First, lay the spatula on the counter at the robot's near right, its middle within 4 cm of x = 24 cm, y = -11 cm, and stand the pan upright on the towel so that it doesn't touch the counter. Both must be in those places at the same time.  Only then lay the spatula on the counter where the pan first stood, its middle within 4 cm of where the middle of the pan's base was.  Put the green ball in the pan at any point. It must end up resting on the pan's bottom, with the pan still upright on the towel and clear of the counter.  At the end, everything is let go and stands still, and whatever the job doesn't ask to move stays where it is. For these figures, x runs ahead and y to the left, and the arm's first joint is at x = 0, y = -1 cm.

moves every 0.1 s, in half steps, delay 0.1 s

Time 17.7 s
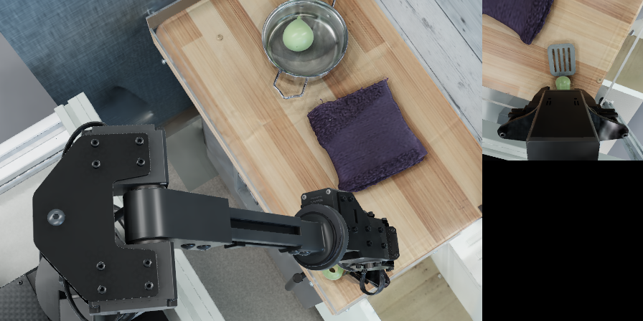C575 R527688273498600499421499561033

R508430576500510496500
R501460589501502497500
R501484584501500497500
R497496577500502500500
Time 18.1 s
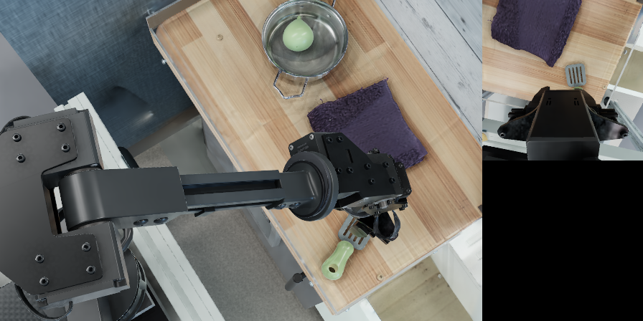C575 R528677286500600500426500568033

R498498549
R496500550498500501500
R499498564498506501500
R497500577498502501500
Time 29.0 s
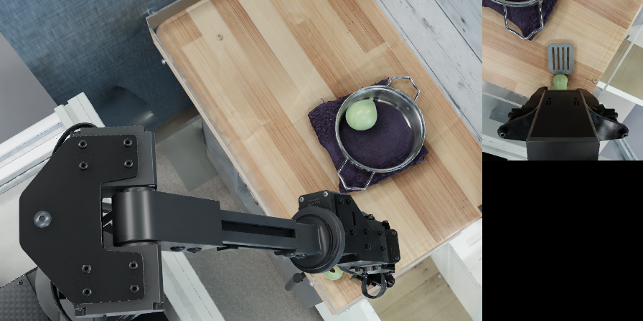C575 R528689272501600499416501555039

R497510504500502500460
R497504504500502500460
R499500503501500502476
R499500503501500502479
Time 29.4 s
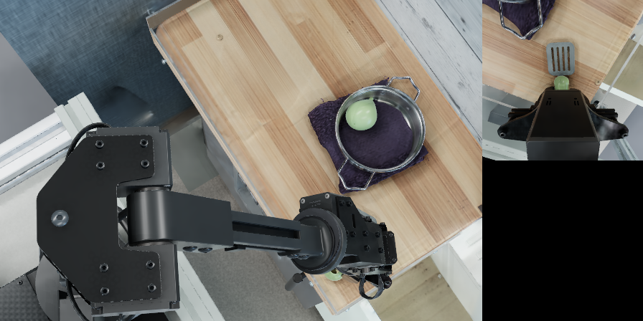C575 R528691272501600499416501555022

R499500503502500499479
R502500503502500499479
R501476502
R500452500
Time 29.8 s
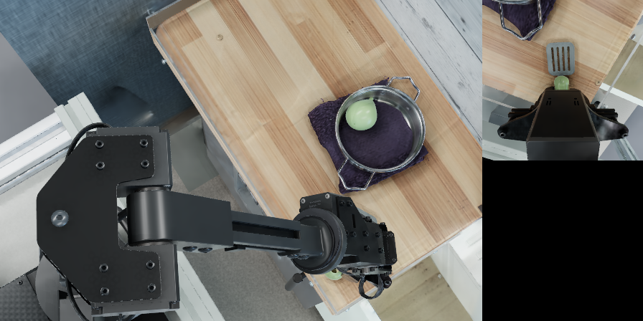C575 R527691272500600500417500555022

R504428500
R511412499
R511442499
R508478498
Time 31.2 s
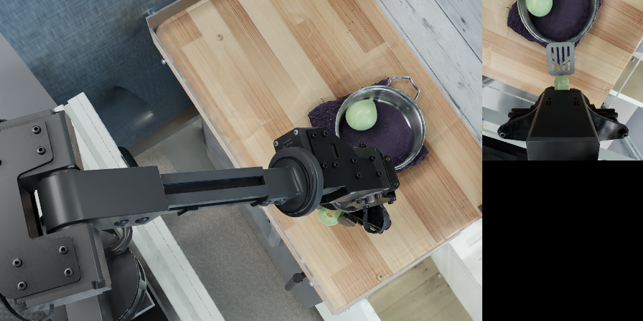C575 R525677287500600500417500556022

R486502574
R488502573
R488504573
R485504572
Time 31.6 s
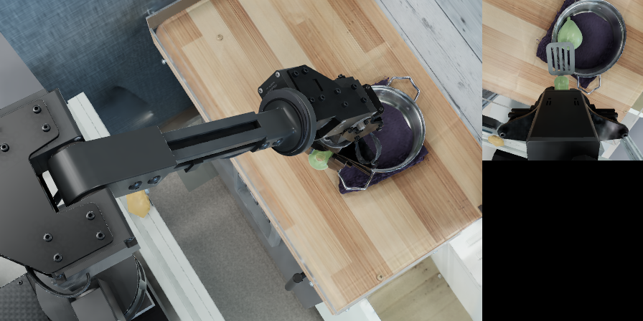C575 R523677301501600501417500556022

R484504571
R484506571
R485506572
R486506570
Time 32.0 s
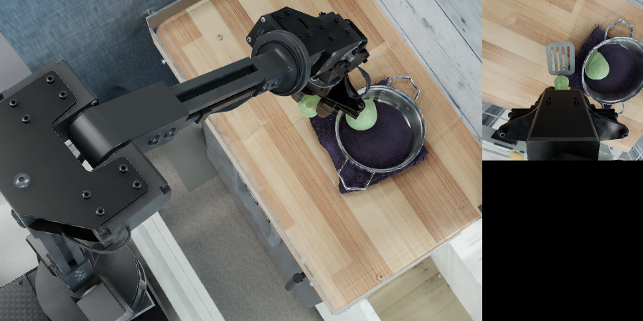C575 R520677316500600502417499556022

R485520563
R486530553
R489532543
R494524531
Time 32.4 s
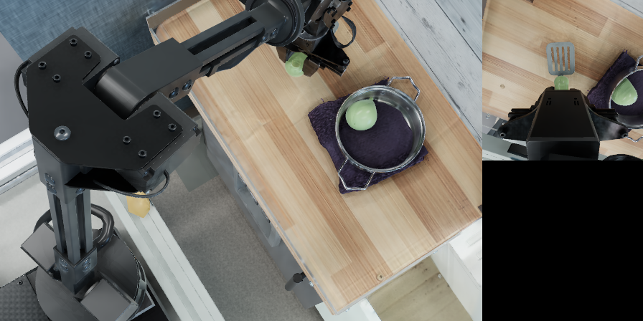C575 R518681327499600501417499555022

R496524518
R499526507
R501524502
R500520500
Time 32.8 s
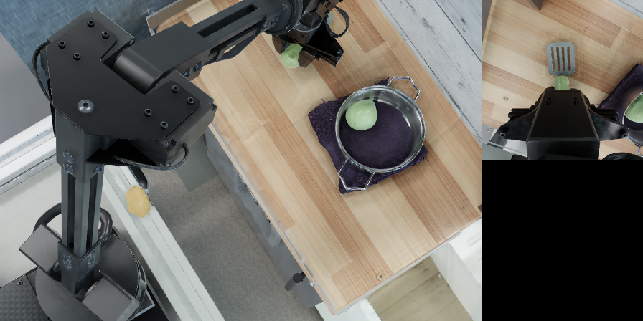C575 R517686331499600501416499555022

R500518500
R498514501
R499514498
R499516498
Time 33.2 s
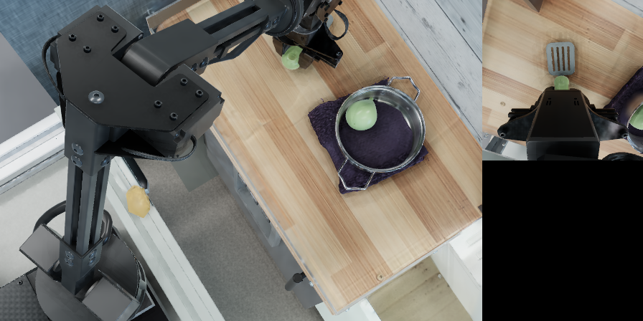C575 R517688332500600502416499555022

R498516497
R499512498497500499514
R499508498497500499513
R499504498499502498510
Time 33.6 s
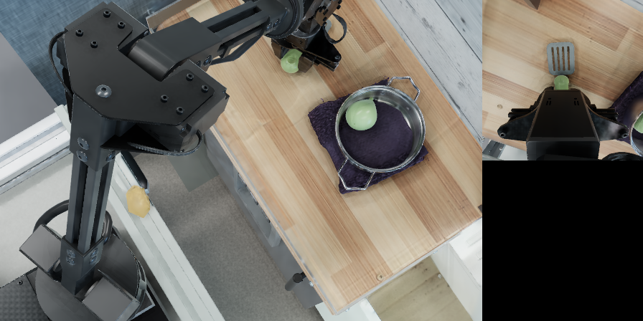C575 R517690331500600501416499555028

hold
hold
hold
hold
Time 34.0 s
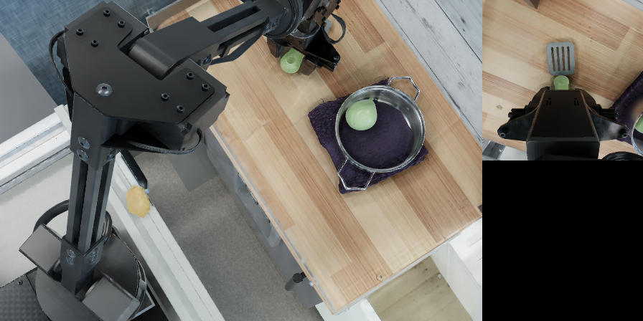C575 R517691331500600501417500555033

R500472500
R500442500
R501414502500500500522
R506398506503500498522
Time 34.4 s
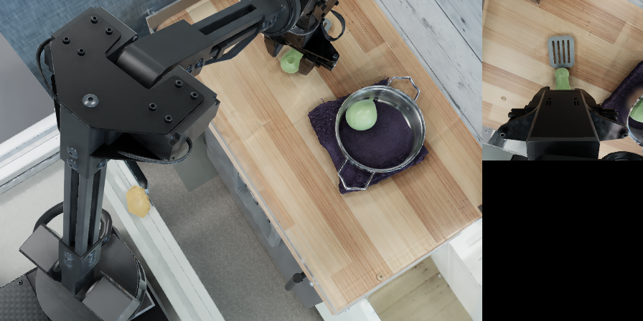C575 R516685330498600498417500555039

R507434508505500497511
R504476503
hold
hold
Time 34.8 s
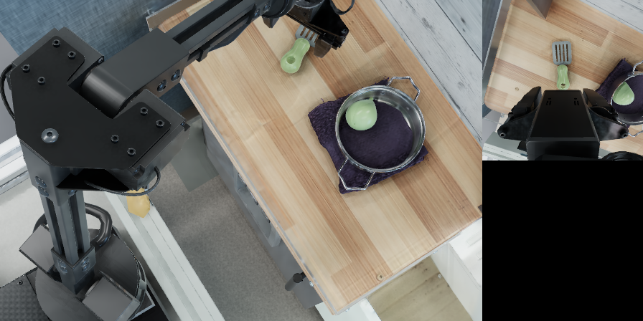C575 R517674331500600501417500555055

hold
hold
hold
hold
hold
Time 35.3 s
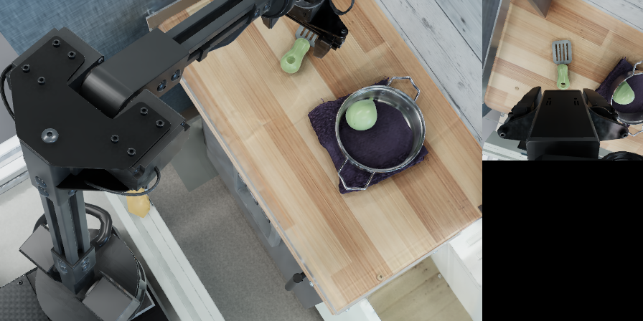C575 R517674331500600501417500555055

hold
hold
hold
hold
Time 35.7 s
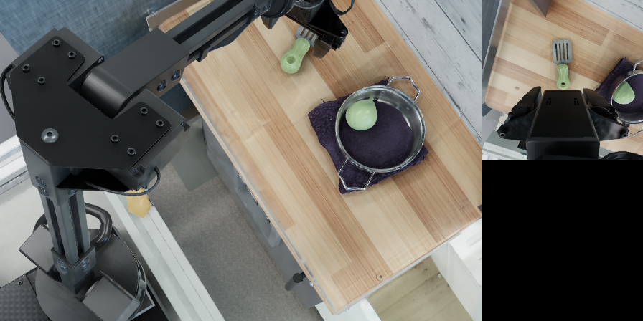C575 R517674331500600500417500555055

hold
hold
hold
hold
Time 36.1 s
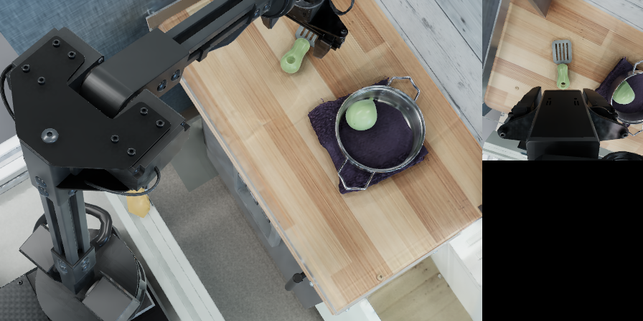C575 R517674331500600500417500555055

done
